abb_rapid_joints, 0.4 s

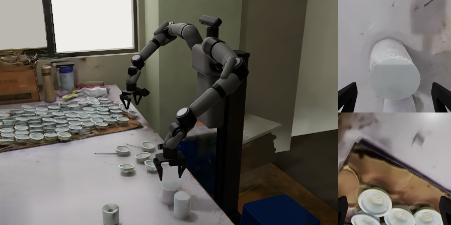R joints -60 82 -76 -119 -22 -7 -60, 329 -275 154, 0 0 -100, 79 61 0, 90. L joints -44 78 -58 -84 -8 -8 -58, 379 463 104, -1 -1 -100, -100 5 0, 74. Camera 845 1693 849, -33 -88 -34, -94 35 0
T_ROB_R: MoveAbsJ [-59.8,82.4,-76.3,-119.1,-22.4,-6.6,-60.1], vmax, fine, tool0;
T_ROB_R: g_MoveTo 89.7;
T_ROB_L: MoveAbsJ [-43.8,78.3,-58.3,-84.2,-7.9,-7.7,-57.9], vmax, fine, tool0;
T_ROB_L: g_MoveTo 73.6;

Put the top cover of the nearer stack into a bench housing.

T_ROB_R: g_MoveTo 90.0;
T_ROB_L: MoveAbsJ [-42.7,77.0,-57.8,-82.4,-8.7,-7.7,-57.3], vmax, fine, tool0;
T_ROB_L: g_MoveTo 73.0;
